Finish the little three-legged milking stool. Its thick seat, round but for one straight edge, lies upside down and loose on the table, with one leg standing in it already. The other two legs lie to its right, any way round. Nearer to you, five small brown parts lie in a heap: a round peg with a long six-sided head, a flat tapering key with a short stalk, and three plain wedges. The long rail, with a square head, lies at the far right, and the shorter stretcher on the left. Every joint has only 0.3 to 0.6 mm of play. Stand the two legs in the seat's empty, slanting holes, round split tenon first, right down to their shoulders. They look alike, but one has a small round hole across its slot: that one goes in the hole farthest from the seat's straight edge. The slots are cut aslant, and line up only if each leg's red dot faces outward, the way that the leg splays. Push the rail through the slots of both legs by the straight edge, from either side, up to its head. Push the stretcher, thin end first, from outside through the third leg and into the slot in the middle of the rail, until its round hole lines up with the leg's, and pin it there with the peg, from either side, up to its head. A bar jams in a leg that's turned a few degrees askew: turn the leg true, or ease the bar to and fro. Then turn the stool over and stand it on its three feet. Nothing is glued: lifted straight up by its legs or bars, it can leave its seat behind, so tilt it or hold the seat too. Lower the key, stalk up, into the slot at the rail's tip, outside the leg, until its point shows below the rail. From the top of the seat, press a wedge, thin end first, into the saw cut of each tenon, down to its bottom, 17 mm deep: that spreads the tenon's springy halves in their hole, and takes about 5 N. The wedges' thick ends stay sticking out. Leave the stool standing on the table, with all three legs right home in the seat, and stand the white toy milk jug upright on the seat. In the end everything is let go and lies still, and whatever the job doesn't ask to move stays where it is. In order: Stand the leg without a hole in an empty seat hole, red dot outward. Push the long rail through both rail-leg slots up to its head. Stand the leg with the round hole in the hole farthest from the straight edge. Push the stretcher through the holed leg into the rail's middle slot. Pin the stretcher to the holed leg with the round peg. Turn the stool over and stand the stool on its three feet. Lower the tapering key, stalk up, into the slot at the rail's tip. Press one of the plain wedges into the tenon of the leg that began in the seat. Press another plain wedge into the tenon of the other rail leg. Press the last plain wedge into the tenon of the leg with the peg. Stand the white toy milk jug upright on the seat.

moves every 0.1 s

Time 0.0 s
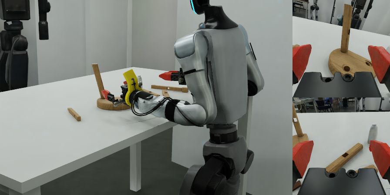C513 R513565629404499529528510595087e591565587 L468566574435487575575472560087e534572512

R510493506500495490500 L496495486494507501500
R520487512500489481500 L493490473487514502500
R527481516500485475500 L490486462484518502500
R529479517498486475500 L490483461485518501500
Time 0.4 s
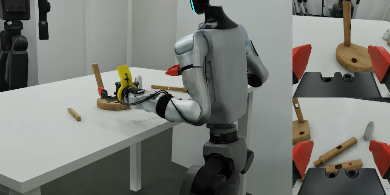C513 R520562633404521515516501599087e598557598 L467564566450499586585485550087e528567502

R530479519498487474500 L489483459485517501500
R531477519498487474500 L488482458485517502500
R532477521498488475500 L486482456485517502500
R532476523498489475500 L484481455485517502500
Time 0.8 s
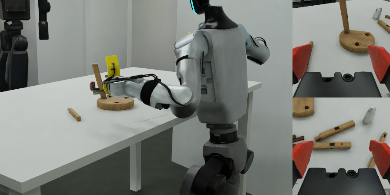C513 R530555638415553497497499600087e602540612 L464560553472518594596495529087e519556490

R522483517499494485500 L488485468491509502500
R511489511499499495500 L491489482498502501500
R504494506 L495493493
R501494507 L495494495
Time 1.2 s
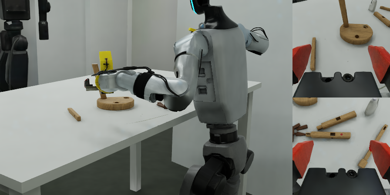C513 R534553640421561492492503600087e601532615 L463558548478523595597496523087e516552488

R501494507502502501500 L495494496
R501495506 L495494496
R501496505 L496495497
R500498503 L498497498
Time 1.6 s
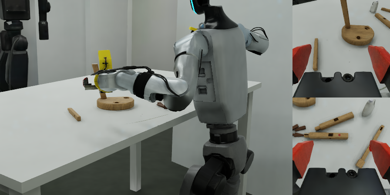C513 R534552641421560494493501600087e601532615 L462557547477522595597497524087e515552488

R500499502 L499498499
hold
hold
hold
hold
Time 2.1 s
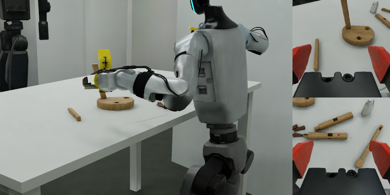C513 R534552641421560494493501600087e601531615 L461557547477522595597497525087e515552488

R493504501509494497460 L499493511498501512460
R487509501518487493460 L497486521496501523460
R482514500525482490460 L496481530494502532466
R482517500526481488479 L497482532494502534486
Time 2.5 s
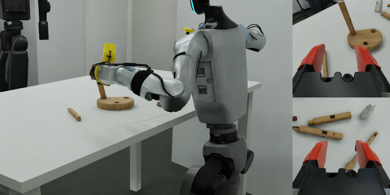C513 R530554642426567496478481596038e598529618 L460551554473518595595522523043e512552490

R482518500526481488492 L497482532494502534495
R482519500526481488500 L497482532493501534500
R483520499525480488500 L497482532492501534500
R484520499524480487500 L497483532492500534500
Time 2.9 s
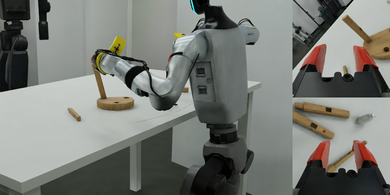C513 R522558643435576504453457577034e592524622 L458543565468513594578560518041e506552493

R485522500522479485500 L498485531492500534500
R486524500521479484500 L498486530492499533500
R488526501520479482500 L501491528491499533500
R489526502521479481500 L504497527491498533500
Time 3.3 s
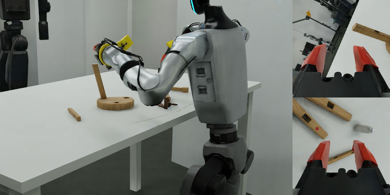C513 R515562642446584509429449549034e583525626 L458537575463508593549587512041e499550497

R487522502521477481500 L508506523490497533500
R486521503520477481500 L511511521490497534500
R486520503519476481500 L514513519490497535500
R486519503518476481500 L516514519490497535500
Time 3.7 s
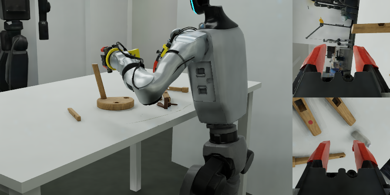C513 R509568643460590516411457515034e572529629 L461541582457504590512599501041e497551500

R486517503517475481500 L517514519490496534500
R485517503516474480500 L517514519490496534500
R485516503515474479500 L517512519490496534500
R484516503515474479500 L518513518489496535500
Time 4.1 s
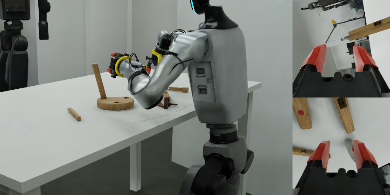C513 R503573643473594522405478479034e560530629 L467546588453498588475596489041e497555504

R485515503514474479500 L517514518488495534500
R485515504514474479500 L518514518488494534500
R492510504510483486500 L513507513492497524500
R498505504505491492500 L509502507497499513500
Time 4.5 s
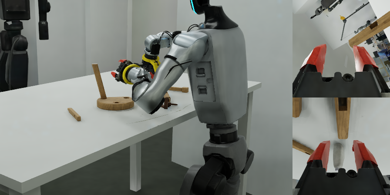C513 R498577644485595528411500454034e548529625 L471551593449493586448581475041e498560509

R501500503502497498500 L505497503500501505500
R498498500 L504496503
R496497498 L504496503
R497497498 L504496503
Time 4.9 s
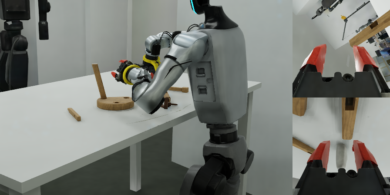C513 R499578645486595529412502453034e548529625 L471551593449493586446580475041e498560510

R497497498 L504497502
R497498498 L503498501
R498499499 L502498501
L501498501
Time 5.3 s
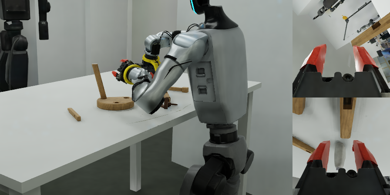C513 R498577645486595529412502452034e547529625 L472550594449492586445580475041e498560510

hold
hold
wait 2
R497508503
R494514505500501500500
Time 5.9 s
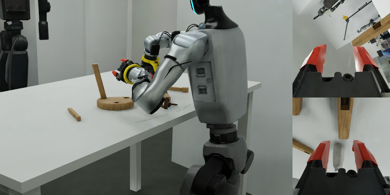C513 R497578644485595529412501452034e546529625 L472550594450491586445580476041e498560510

R496515506
R498513506
R498511506
R498511505
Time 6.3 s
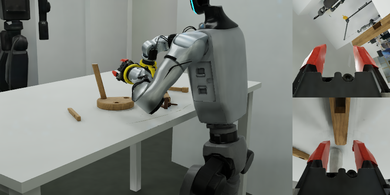C513 R495583646485595529412501453034e543531623 L472550594450491586445580476041e498560510

R499509505
R500508504
R500507504
R500507504
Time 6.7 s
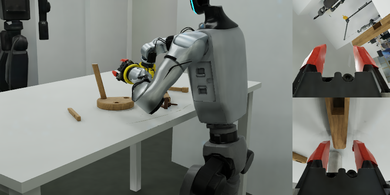C513 R494585647485595529412500453034e541531621 L472550594450491586445580476041e498560510

R501508504
R502505503501501499465
R502503502501501499465
R502501502501500499479
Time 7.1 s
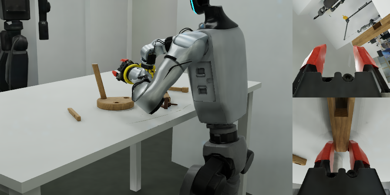C513 R494587647485594529411501454019e539532620 L472550594450491586445580476041e498560510

R502501502501500499481
R502501501500500499481
R502501501500500499481
hold
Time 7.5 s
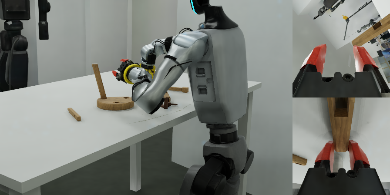C513 R494587647486594529411501454019e539532620 L472550594450491586445580476041e498560510

hold
hold
hold
R502479501499503501490 L503502511
R504457502497507502490 L505504522
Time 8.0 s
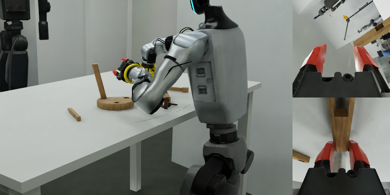C513 R496583649488594531410503456019e541530621 L473549596450490586445580477041e498561512

R506443502492515507490 L506508529
R506443500487521511490 L505511529497499501500
R509446501485525512490 L506512529497499501500
R509445501484527513490 L506512530497499501500
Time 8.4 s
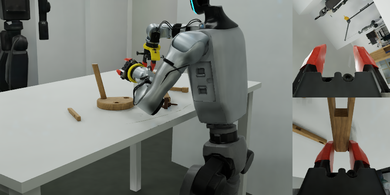C513 R500565652486596524402491480019e547523626 L475551607450490586445581478041e498564522

R509445502484527512490 L503509519e495497519
R510445503484527511490 L500506508e491493508
R510448502484527509490 L499505500
R512451503483529508490 L500505500
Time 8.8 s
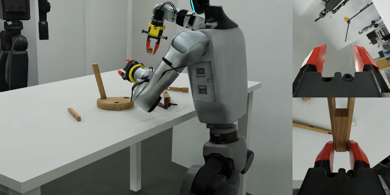C513 R503544653480597515403478514019e550515626 L476552610450491586444579476041e497563527

R506476493482529506490 L499503500
R500500484481529504490 L499502500
R491523471482529503490
R481531461483529504490 Le492493501
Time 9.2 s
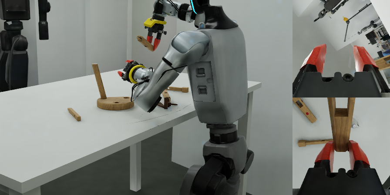C513 R502544648478598503416480550019e551510626 L476553610450491586445579475041e497563527

R479537457483529503490e495507500 Le492493501
R477536457483529503490e488508498
R480538457483530501490 L501502499
R481539458483530500490 L500500500
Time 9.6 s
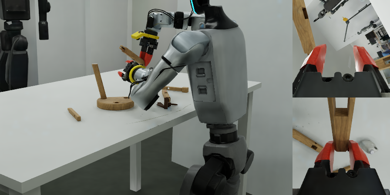C513 R495558632476597493437490577019e547515625 L476553610449492586445580475041e495562527

R480536459483530500490
R479534460483530501490
R486519475488520501490 Le494494501
R494505491494511501490 Le494494501
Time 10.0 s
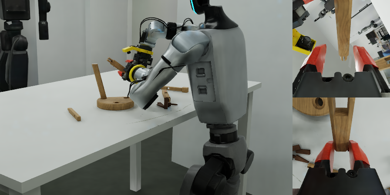C513 R489570620474595485462504592019e540524622 L476553610450491586444579476041e494561527

R498496502499504502490
R498497499 L500502499
R498497498
R499498499
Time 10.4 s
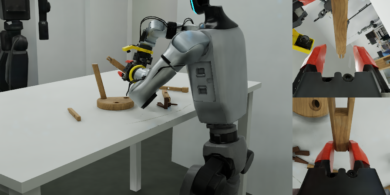C513 R489569621472595486464504593019e540524622 L476553610449492586445580475041e494560527

hold
hold
hold
hold
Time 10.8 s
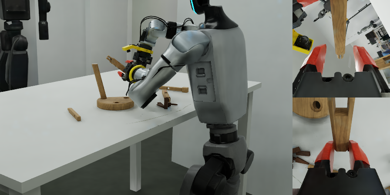C513 R489569620472595485464504593019e540524622 L476553610449492586445580475041e493560527

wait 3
L495499506
L491498511500501499500
L489499513
L490500511
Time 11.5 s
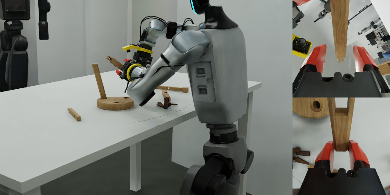C513 R489569620472595485464504593019e540524622 L474552613450492586445580476041e492559530

L492500509501500499500
L493499508
L494499507
L494498507
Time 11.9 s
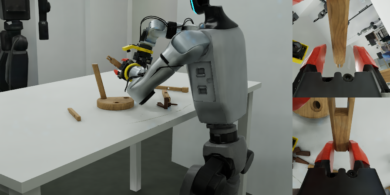C513 R489569620472595485464504593019e540524622 L472552616450492586446581476041e492559532

L495498508
L496498506
L497499503500500500460
L498499501500500500460
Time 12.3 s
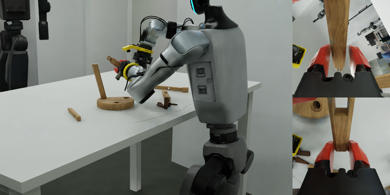C513 R489569620472595485464504593019e540524622 L471552618450492586446581476023e492558534

L499498501501500500474
L498499500500500500482
L498499500500500500482
L499499500500500500482
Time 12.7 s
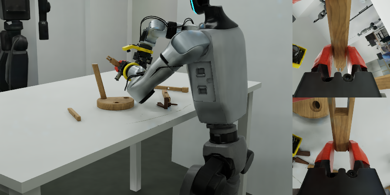C513 R489569621472595485464504593019e540524622 L471552618451492587446581476019e492558534

hold
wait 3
R500500500500500500514
R500500499500500500514
R500500500500500500512
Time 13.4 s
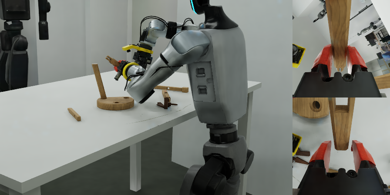C513 R489569621472595485464504593031e540524622 L470552618450492586446581476019e492558534

hold
hold
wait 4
R503491501
R506481503
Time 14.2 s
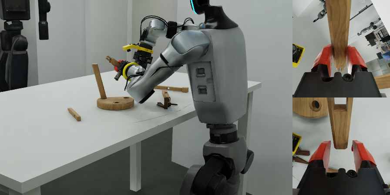C513 R489567621471595486464503593032e541523623 L470552618450492586446581476019e492558534

R508474503
R509473502
R523491497504497510500 L501499498504502489490
R537507491507494521500 L502498497507505479490
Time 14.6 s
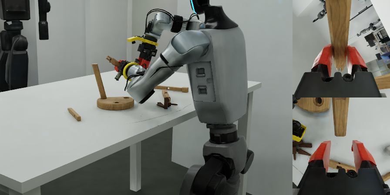C513 R496564623467594487464501593032e549522625 L471552617451493587450584479019e492559533

R544512484510490530500 L503497495510506471490
R535500479513487537500 L502496495511507469490
R519497480516488539500e578521490 L503496495511507468490
R505497478517489540500e565512483 L502496494511506468490
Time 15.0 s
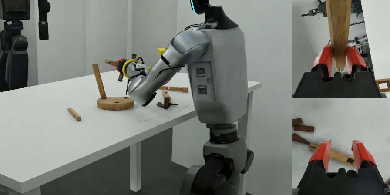C513 R511572617439579493459476588032e577537626 L471551616456499590483598492019e493560531

R483499473517490539500 L503496494510506468490
R471503473517492537500 L503495494510505468490
R464507472518493535500 L504495495509505467490
R469515473518495531500 L505496495508505467490
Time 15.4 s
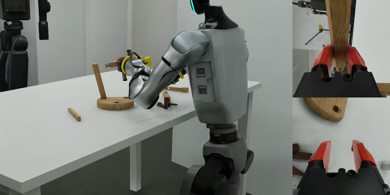C513 R501574609412547500471445578032e583546621 L472550614461505592520598503019e495562529

R483513481513496520500 L505499494508505467490
R495508488507497509500 L505501494507504467490
R503503495503498501500 L504504494507503467490
R502502496 L504506494506503467490
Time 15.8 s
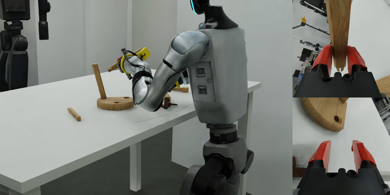C513 R498576606406535501476434572032e582551618 L473550612468510594555583510019e499565530

R502502496 L504510494505502466490
R502501496 L505512494505502466490
R502501496 L505513494504502466490
R501500497 L506514494504502467490
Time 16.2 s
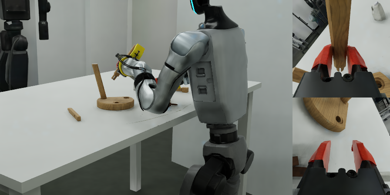C513 R498576605406535501476434571032e582551618 L473555610474517595583554513019e503568531

L506514495504501467490
L507515495503500466490
L508515495502500466490
L508515494501500466490
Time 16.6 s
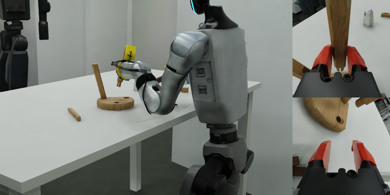C513 R498576605407536501476434571032e582551618 L474560608479522595597518517019e507569534

L508516494501501467490
L508516495502501468490
L508519497501501477490
L508522499500501486490
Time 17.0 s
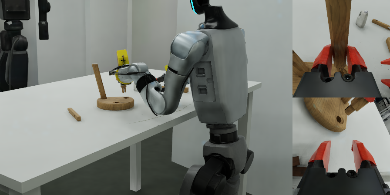C513 R498576605407536501476435572032e582551618 L474566606485527595597486520019e510570536

L507515501500502494490
L507506502501503498490
L507500503501503499490
L508500503501503500490
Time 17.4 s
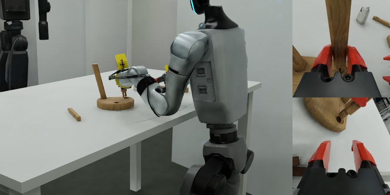C513 R498576605407536501476435572032e582551618 L474568606485527595596483520019e511571535

L507500503501503499490
L507500502501503500490
L507500502
L505500502
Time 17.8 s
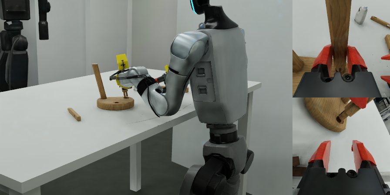C513 R498576605407536501476435572032e582551618 L476568606487527595597482518019e511571535

L503499501
hold
hold
hold
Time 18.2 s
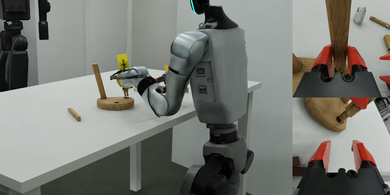C513 R498576605407536501476435572032e582551618 L476568606487526596597483518019e512571535

hold
L499503500
L498506499501501499490
L498506500
L499505500
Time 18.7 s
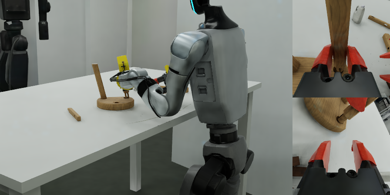C513 R498576605407536501476435572032e582551618 L476570607489526596597482516019e512571535

L497504499499499500490
L497505498498499499490
L497506498
L496505498498498501490
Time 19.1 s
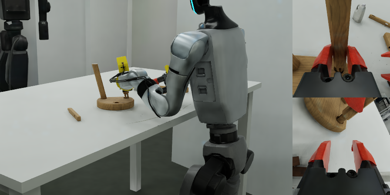C513 R498576605407536501476435572032e582551618 L476570606489526596597481516019e512571535

L495504497498497502490
L495504497498497502490
L495503498498497502490
L496503498
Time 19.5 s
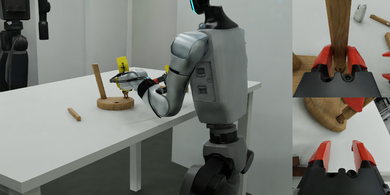C513 R498576605407536501476435572032e582551618 L476570606488526596597482517019e512571534

L496503498
L496503498
L496503498
L497503498
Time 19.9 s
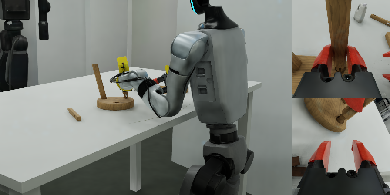C513 R498576605407536501476435572032e582551618 L476570606488526596597483517019e512571534

L497503498
L498503499
L498503499
hold
